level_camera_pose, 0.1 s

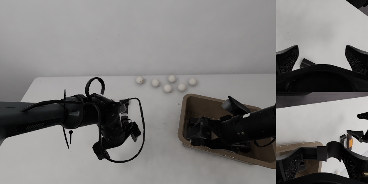R 174 425 191, -52 84 16, -83 -54 12, 80. L -67 511 208, 10 100 1, -85 9 -52, 93. Camera 586, -1 75 66, 100 2 0
R544606298448584516417446512080 L483628302510600501415509448093

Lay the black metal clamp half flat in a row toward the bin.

R535593294425561525436423495069 L492616295536593488428519433094
